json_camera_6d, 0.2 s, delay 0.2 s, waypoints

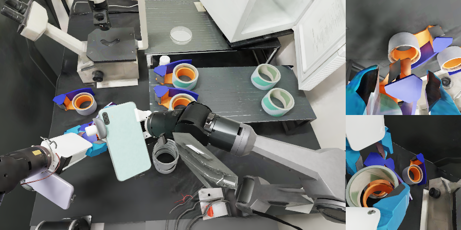R -178 36 551, -77 4 64, -19 -97 -17, 94. L -252 73 604, 10 -8 99, -89 -46 5, 57. Camera 714, 7 -47 -88
{"right": {"position": [-0.178, 0.036, 0.551], "rotation": [-0.615, 0.254, -0.747, -0.191, -0.966, -0.172], "gripper": 0.094}, "left": {"position": [-0.252, 0.073, 0.604], "rotation": [-0.454, 0.884, 0.112, -0.885, -0.462, 0.053], "gripper": 0.057}}

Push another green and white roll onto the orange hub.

{"right": {"position": [-0.176, 0.023, 0.556], "rotation": [-0.640, 0.160, -0.751, -0.120, -0.987, -0.107], "gripper": 0.061}, "left": {"position": [-0.251, 0.074, 0.605], "rotation": [-0.454, 0.884, 0.113, -0.886, -0.461, 0.045], "gripper": 0.024}}
